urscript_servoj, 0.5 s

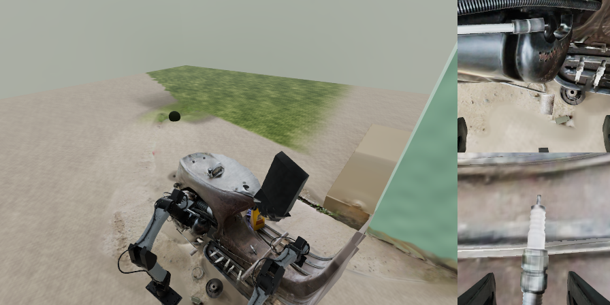R joints -9 145 121 -35 1 1, 603 -325 18, 51 -9 -86, -18 -98 0, 52. L joints 13 76 98 -84 7 12, 273 273 310, 48 -1 -88, -1 -100 1, 98. Camera -298 -414 1273, 71 48 -51, 56 -83 0
servoj([-0.1572, 2.5341, 2.1182, -0.6099, 0.0105, 0.0206]) # right
rq_move(120) # right
servoj([0.2312, 1.3296, 1.7078, -1.4609, 0.1220, 0.2096]) # left
rq_move(0) # left

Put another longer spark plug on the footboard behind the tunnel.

servoj([-0.1652, 1.8567, 1.4226, -0.4182, 0.0198, 0.0260]) # right
rq_move(117) # right
